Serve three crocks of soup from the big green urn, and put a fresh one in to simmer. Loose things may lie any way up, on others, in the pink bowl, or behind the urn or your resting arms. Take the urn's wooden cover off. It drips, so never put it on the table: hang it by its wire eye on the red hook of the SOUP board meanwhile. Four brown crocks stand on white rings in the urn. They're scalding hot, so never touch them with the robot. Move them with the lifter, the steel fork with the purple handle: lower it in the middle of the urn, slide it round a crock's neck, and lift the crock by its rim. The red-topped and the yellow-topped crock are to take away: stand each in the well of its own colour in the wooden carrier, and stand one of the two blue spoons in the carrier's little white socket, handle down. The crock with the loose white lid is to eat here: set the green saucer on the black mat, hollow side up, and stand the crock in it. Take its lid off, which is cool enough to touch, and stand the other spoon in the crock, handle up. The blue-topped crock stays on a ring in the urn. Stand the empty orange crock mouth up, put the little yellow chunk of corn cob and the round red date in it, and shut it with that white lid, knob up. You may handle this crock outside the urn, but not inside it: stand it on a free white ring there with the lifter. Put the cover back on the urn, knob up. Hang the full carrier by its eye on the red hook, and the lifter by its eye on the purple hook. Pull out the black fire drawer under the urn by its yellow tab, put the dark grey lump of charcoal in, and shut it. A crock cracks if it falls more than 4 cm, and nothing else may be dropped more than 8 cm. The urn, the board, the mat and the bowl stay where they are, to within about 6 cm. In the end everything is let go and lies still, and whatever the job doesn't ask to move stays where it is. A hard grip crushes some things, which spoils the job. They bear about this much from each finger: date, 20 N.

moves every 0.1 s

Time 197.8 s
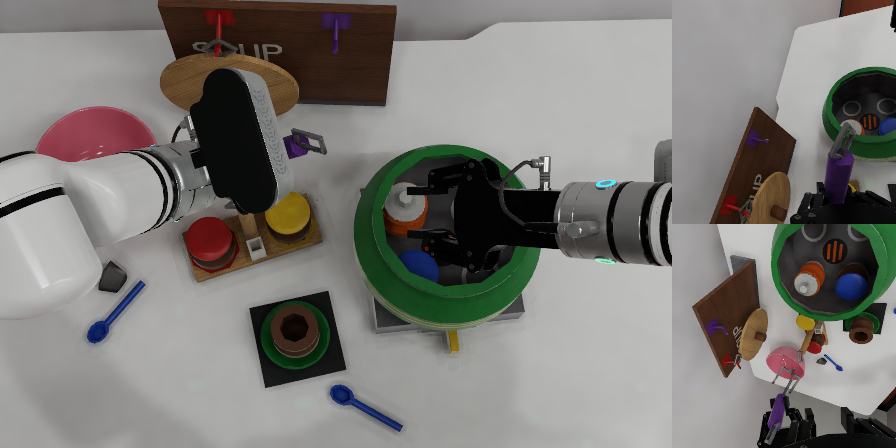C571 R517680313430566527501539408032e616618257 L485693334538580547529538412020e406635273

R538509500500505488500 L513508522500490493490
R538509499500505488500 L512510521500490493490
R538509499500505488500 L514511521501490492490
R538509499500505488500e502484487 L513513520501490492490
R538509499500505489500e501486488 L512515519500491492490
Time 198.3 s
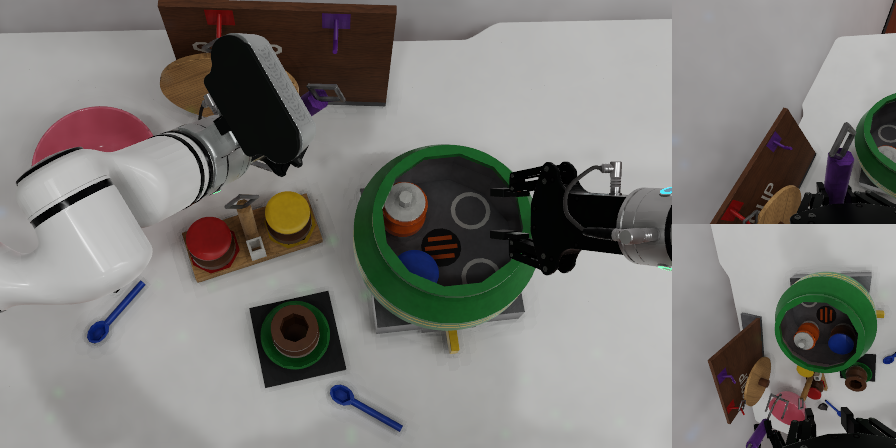C571 R535684314447578534500540408032e617607251 L490698346538574556551534421020e413645273

R538509499500505489500 L511516518500491491490
R538509499499506488500 L511517518500490491490
R538508499499505488500 L511521517500490491490
R537507499500504488500 L512524517501490489490
R530506499500504491500 L509520513500491491490
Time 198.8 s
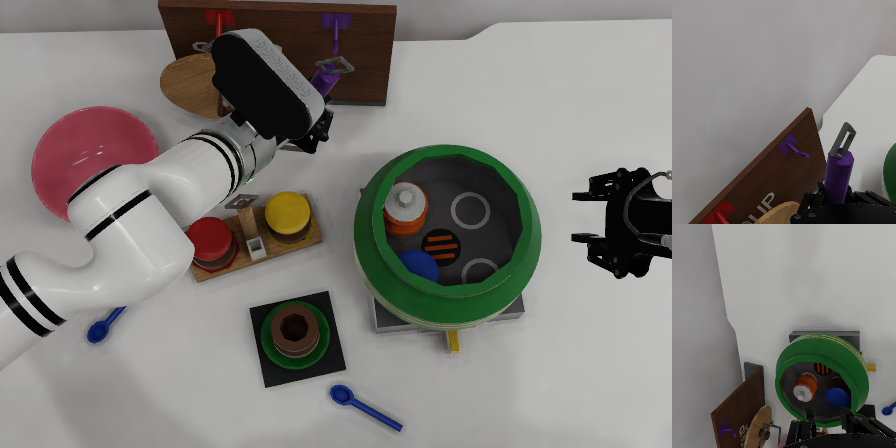C571 R554688315467586538500540408032e617600247 L494708355539567564569525432020e420657269

R521505499500503493500 L509523512500491490490
R517504499500503495500 L510524514501490489490
R512502499500501496500 L506524509500492491490
R506502499 L508517506500494492490
R502502499 L505515506500494493490
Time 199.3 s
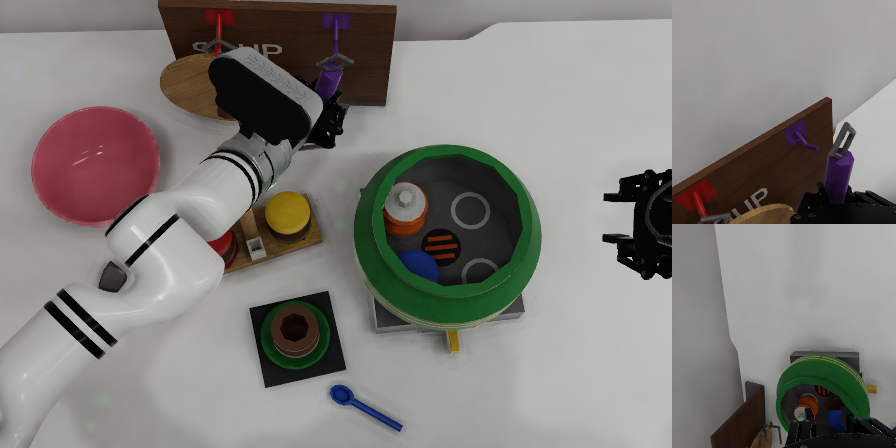C571 R560689315474588539500541409032e616598246 L497719361539560570581514444020e429667263

L505514504500496494490
L504511504500497495490
L503508503500497496490
L503505502501497497490
L503505502501498497490
